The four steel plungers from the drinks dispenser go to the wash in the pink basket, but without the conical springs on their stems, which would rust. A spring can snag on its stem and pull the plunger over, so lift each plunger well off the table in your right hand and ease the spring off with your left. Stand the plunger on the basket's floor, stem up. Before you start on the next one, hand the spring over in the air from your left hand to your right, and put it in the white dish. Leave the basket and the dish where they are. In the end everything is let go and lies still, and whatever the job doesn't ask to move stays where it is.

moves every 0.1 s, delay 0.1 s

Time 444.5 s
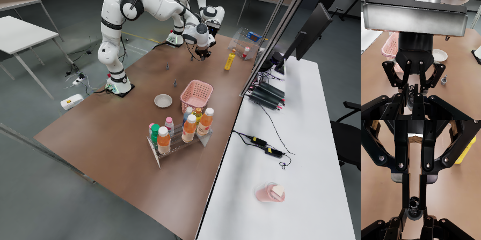C553 R565653538523581553594495467032e438557492 L565636537466558426408494538013e534552682

R501504499501508506490 L502486500497503494490
R501504499501510507490 L502488500497503495490
R501504499501507505490 L501490500497503496490
R502503499500504503490 L499492500498502497490
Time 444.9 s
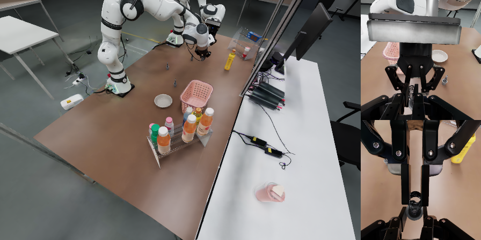C553 R565653538523581554593499462032e438557492 L566632537467558425408497538013e533552683

R502503499499503502490 L497494500499502497490
R503502499 L496494500499503498490
R503501499 L496493500
R504501499 L496495500
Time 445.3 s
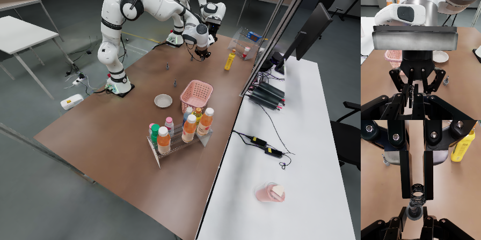C553 R565654538523581554592500461032e438557492 L566630537468558425408499539013e533551683

R504501499 L496497500
R504501499 L495500500
R504501499 L495501500
R504500499 L495502500
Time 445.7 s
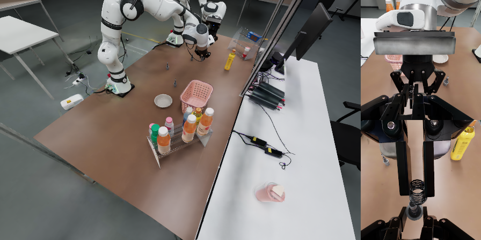C553 R564654538522582553592501460032e438557492 L566628537467557425408500540013e532551684

R504500499 L495502500
R504500499 L496502500
R504501499 L497502500
R503502500 L498502500
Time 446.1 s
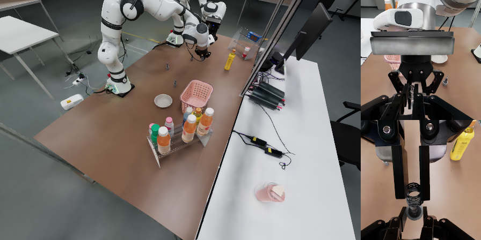C553 R565653538523582552592500460032e438557492 L565628537467557425409500540013e532551684

R502502500 L499502501
R501502500
hold
hold
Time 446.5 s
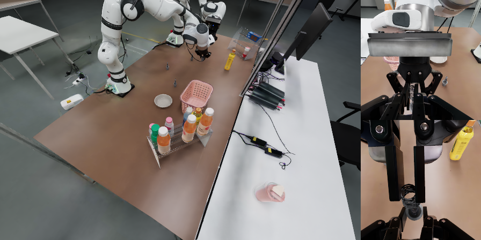C553 R566654538523582552591500460032e439558492 L565628537467557425409500541013e532551684

hold
hold
hold
hold
hold
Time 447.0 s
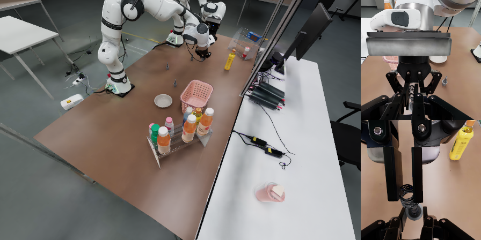C553 R566654538523582552591500460032e439558492 L565629537466558425409499541013e532551684

hold
hold
R493500484
R486500467
R478499440500494500490
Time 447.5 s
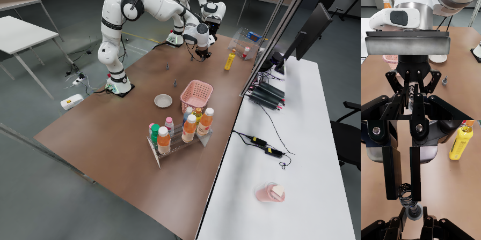C553 R566654536523582552591500459032e439558490 L565629537466558425409500541013e532551684

R469498420501487500490
R464495407502481500490
R464492402502478500490
R467492404502475500490
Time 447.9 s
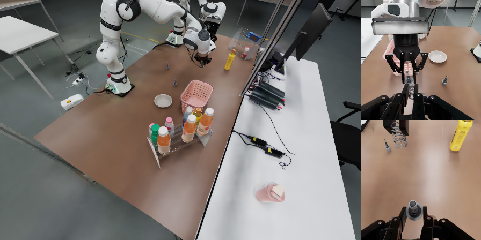C553 R560655509516583554596500472032e438557483 L565629537466558425409500541013e532551684

R472491409502474499490
R478493413502473499490
R483497414502473499490
R489517428502477500490
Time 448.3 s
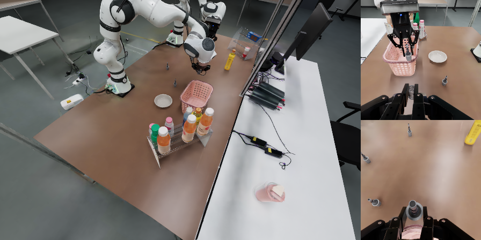C553 R550653479502583555600501496032e439559473 L565629537466558425409500541013e532551684

R494534442503481500490
R499552468503487500490
R501562489503491500490
R501565501503494499490
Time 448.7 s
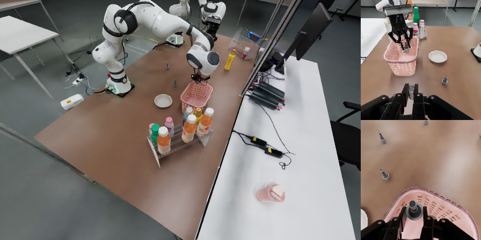C553 R549662464494583556600501508032e445567465 L565629537467558425409500541013e532551684

R502564505502496498490
R501562505502497498490
R500560505502497498490
R499557506502497498490
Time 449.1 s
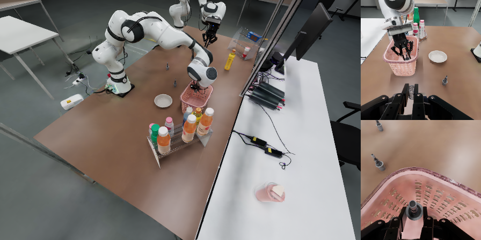C553 R549685463492583555599502511032e452576463 L565629537467558425409500541013e532551684

R499554506502498498490
R499545506503498498490
R500537506503498498490
R501526505503498498490
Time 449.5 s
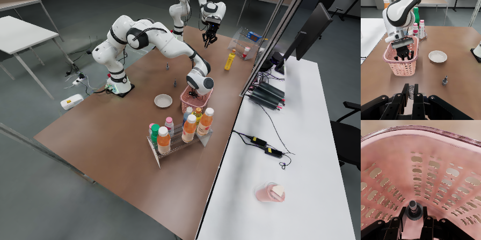C553 R548702464491583555599503511032e456583461 L565629537466558425409500541013e532551684

R503517505503499497490
R504507504503499497490
R503501505503499497490
R500500500500500500490
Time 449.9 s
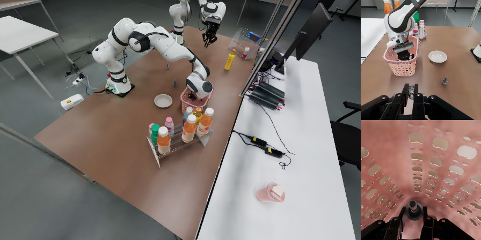C553 R548706463491583554599503511032e458585461 L565629537466558425409500541013e532551684

R500500500
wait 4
R499500501500500500514
R499500501500500500512
R499500501500500500512
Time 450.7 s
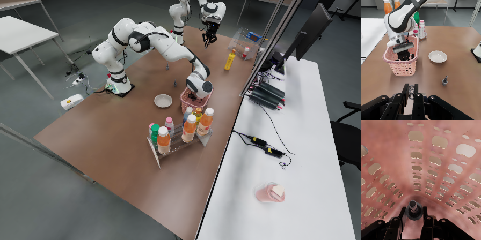C553 R548706463491584554599503511037e458585461 L565629537467558425409500541013e532551684

R499500501500500500507
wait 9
R500484498
R500469494
R500442495
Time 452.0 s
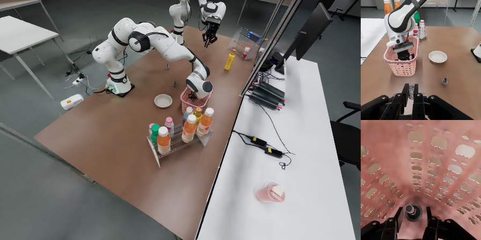C553 R549705463492584554599503511044e456583461 L565629537467557425409500541013e532551684

R498419496
R497403497
R496398498
R496401505502500500500
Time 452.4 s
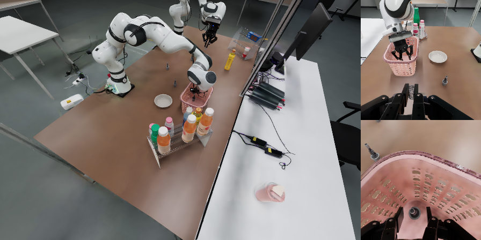C553 R550681462492584553599503511044e451575463 L565629537467557425409500541013e532551684

R497407512502501500500
R502428536506508500500
R506446558510514499500
R509463578513519498500
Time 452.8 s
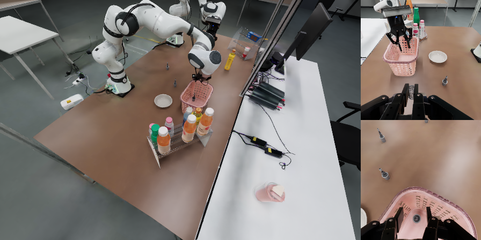C553 R552656469496583556600502505044e444565466 L565629537467557425409500541013e532551684

R508474587514521497500
R506478590514522497500
R505476589514522497500
R504474584513522497500
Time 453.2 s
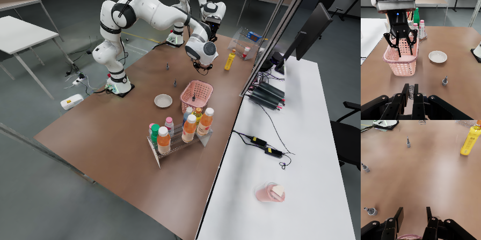C553 R557649497511574566599500484044e438558473 L565629537467557425409500541013e532551684

R504473579512522497500
R506475571511520497500
R507477564509517498500
R510481553507511499500
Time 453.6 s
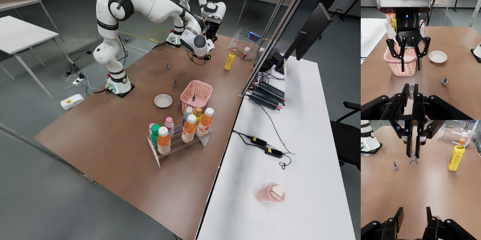C553 R560643518525568569594499467044e432553479 L565629537467557425409500541013e532551684

R513483546504507499500
R515485536504504499500
R518485531503503499500
R518486524504502499500
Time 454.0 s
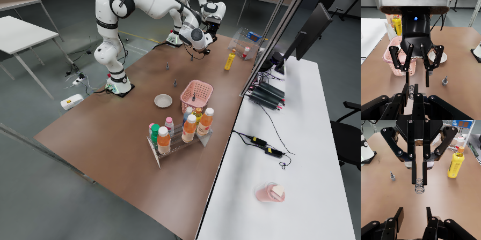C553 R561640535529566569592500461044e431552484 L565629537467557425409500541013e532551684

R519488518503502499500
R517493511503502499500
R515497505503501499500
R513498503
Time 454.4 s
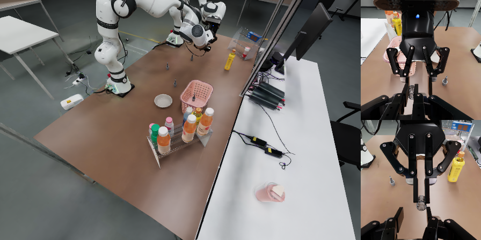C553 R563637539530566569592500461044e431552485 L565629537467557425409500541013e532551684

R512498501
R511497501
R511496501
R509497501
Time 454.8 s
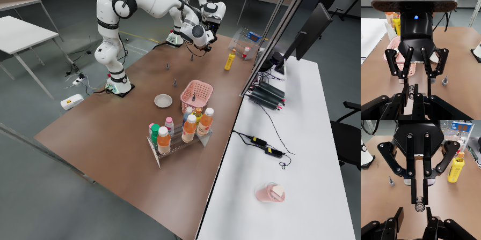C553 R564638539530565569592500461044e432553485 L565629537467557425409500541013e532551684

R507498501
R503498501
hold
R499498500
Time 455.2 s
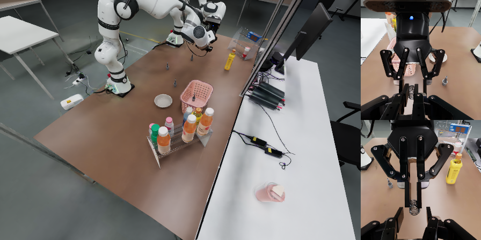C553 R567637539531564570591500460044e434554485 L565629537467557425409500541013e532551684

R498498500
R497499500
R497499500
R497500499
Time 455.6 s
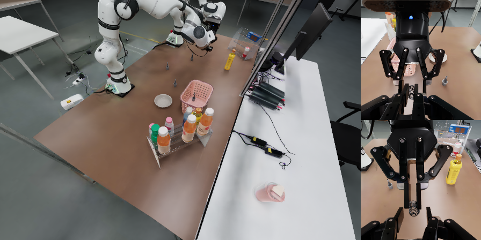C553 R567637540531564571592501460044e434554485 L565629537467557425409500541013e532551684

R498500499
R498500499
R498500499
R498500499
R498500499
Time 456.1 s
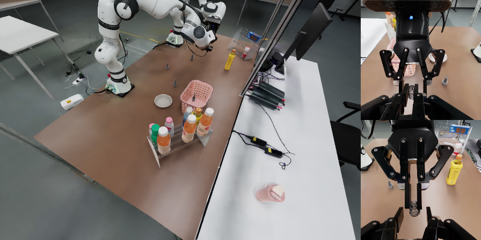C553 R567637540530564571592500460044e434554485 L565629537467557425409500541013e532551684

R498500499
R498500499
R498500499
R498500500
R498500500
R498500500499500500460
R498500500499501500460
R498500500499501500460
